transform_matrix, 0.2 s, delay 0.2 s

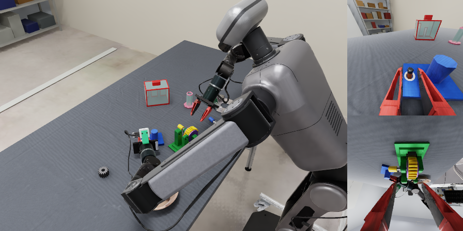R 292 -56 139, 17 62 -76, -96 28 0, 54. L 475 110 31, 68 -68 -26, -71 -71 0, 27. Camera -140 808 906, 42 -66 -63, -84 -54 0
right matrix: -0.213 -0.961 0.174 0.292 -0.733 0.275 0.622 -0.056 -0.646 0.005 -0.764 0.139; gripper: 0.054
left matrix: 0.180 -0.708 0.682 0.475 -0.184 -0.706 -0.684 0.110 0.966 -0.002 -0.257 0.031; gripper: 0.027

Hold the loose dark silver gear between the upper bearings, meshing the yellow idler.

right matrix: -0.213 -0.961 0.175 0.292 -0.733 0.276 0.621 -0.056 -0.645 0.005 -0.764 0.139; gripper: 0.055
left matrix: 0.180 -0.708 0.682 0.470 -0.184 -0.706 -0.684 0.115 0.966 -0.002 -0.257 0.047; gripper: 0.035
